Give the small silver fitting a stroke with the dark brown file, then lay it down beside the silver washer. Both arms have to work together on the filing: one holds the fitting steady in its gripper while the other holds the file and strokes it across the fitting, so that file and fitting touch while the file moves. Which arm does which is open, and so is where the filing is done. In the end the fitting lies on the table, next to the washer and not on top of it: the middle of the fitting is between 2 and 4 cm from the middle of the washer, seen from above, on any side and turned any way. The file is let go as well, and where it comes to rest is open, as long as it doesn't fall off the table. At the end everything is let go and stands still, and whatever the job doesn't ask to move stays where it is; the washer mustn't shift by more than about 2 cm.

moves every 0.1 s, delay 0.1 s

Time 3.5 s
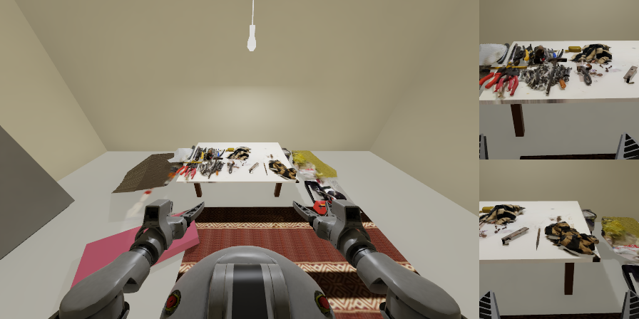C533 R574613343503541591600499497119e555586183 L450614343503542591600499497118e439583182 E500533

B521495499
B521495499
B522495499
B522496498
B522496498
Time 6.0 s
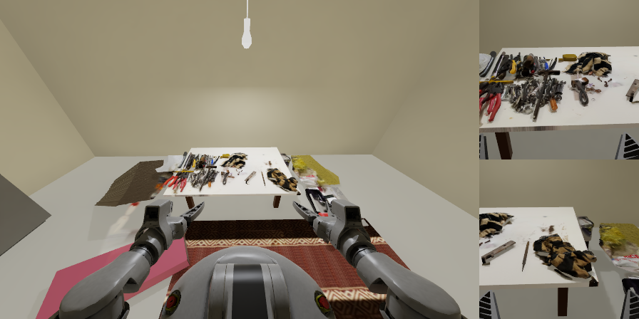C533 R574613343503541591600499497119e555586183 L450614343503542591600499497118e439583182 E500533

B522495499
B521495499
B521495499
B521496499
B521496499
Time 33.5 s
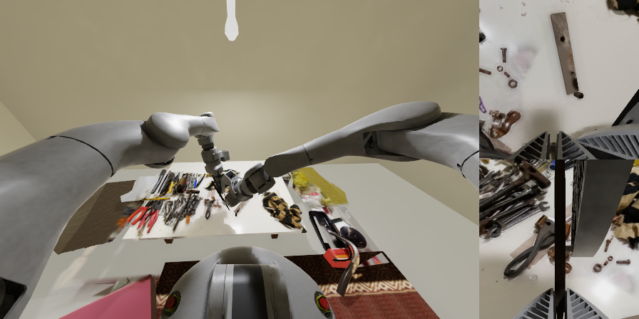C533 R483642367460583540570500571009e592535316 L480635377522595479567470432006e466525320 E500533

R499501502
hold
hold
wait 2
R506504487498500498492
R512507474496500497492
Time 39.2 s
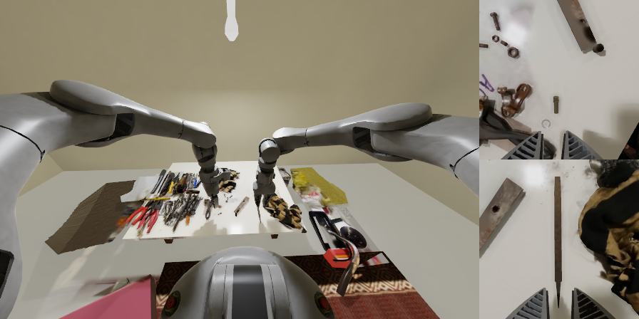C533 R531649367501600501600499504022e589536317 L470649367501600501551500414018e435508318 E500533

R499498503
hold
hold
hold
hold
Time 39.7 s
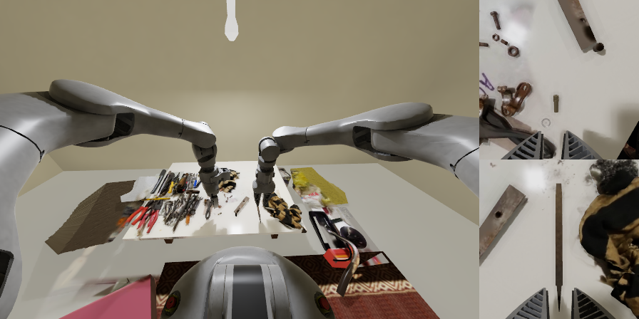C533 R530648368501600502600499504022e589536317 L469648367501600501551500414018e435508317 E500533

hold
hold
hold
hold
hold
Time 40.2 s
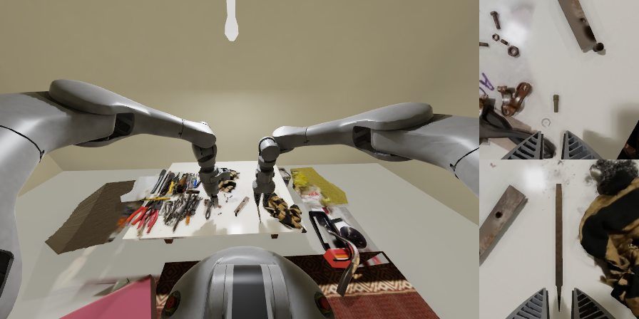C533 R530648368501600502600499504022e589536317 L469648367501600501551500414018e435508317 E500533

hold
hold
hold
hold
hold
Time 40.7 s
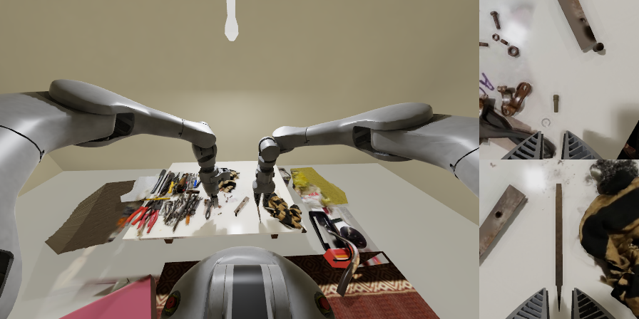C533 R530648368501600502600499504022e589536317 L469648367501600501551500414018e435508317 E500533

done
